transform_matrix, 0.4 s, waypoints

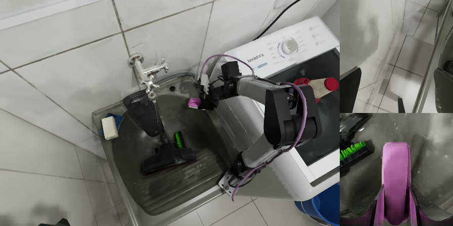R 303 -338 33, 59 45 -68, 50 -85 -13, 27. L 272 272 317, 84 0 -54, 0 -100 0, 87. Camera 150 18 781, 27 -28 -92, -72 -70 0
right matrix: 0.635 0.504 0.586 0.303 0.265 -0.854 0.448 -0.338 0.726 -0.129 -0.676 0.033; gripper: 0.027
left matrix: 0.538 0.003 0.843 0.272 0.004 -1.000 0.001 0.272 0.843 0.003 -0.538 0.317; gripper: 0.087

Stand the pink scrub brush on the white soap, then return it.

right matrix: 0.525 0.532 0.664 0.329 0.325 -0.847 0.422 -0.350 0.786 -0.006 -0.618 0.055; gripper: 0.000
left matrix: 0.537 0.003 0.843 0.272 0.004 -1.000 0.001 0.272 0.843 0.003 -0.537 0.317
